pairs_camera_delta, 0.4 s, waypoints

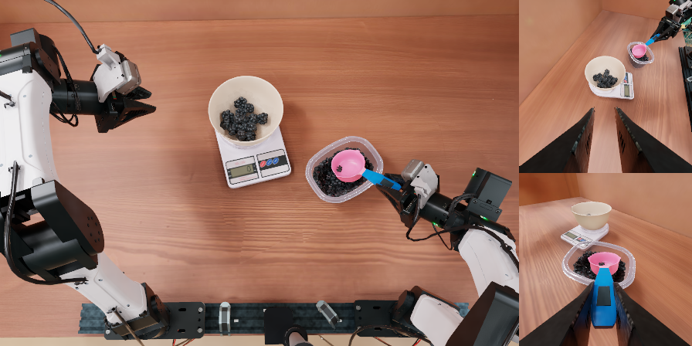R 258 21 820, -67 -41 62, 65 -72 22, 26. L -209 -131 739, 76 -5 65, 32 90 -30, 30. Camera 902, -2 -31 -95

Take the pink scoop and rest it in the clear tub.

R: position x=-6 y=+8 z=+2 rotation rx=-0.5 ry=-2.3 rz=-0.4 grip=-26 | L: position x=+0 y=+0 z=+0 rotation rx=+0.1 ry=+0.0 rz=+0.1 grip=+1
